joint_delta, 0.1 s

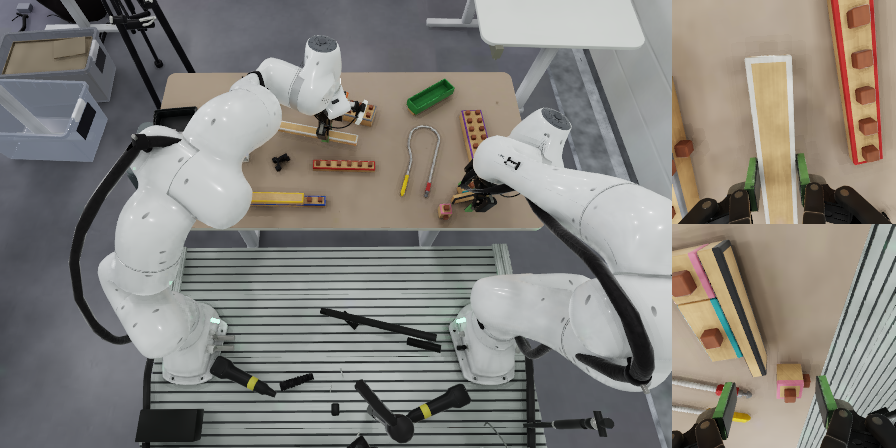R joints 2 -32 -2 -164 19 131 74, 328 -358 64, -1 26 -97, -99 -10 -1, 69. L joints -52 30 21 -95 -11 124 76, 564 35 45, 0 0 -100, -97 23 0, 32. Camera -192 -1 1043, 41 1 -91, 0 -100 -1

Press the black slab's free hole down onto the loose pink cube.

R474536515535434510499499 L469460506454517506449468
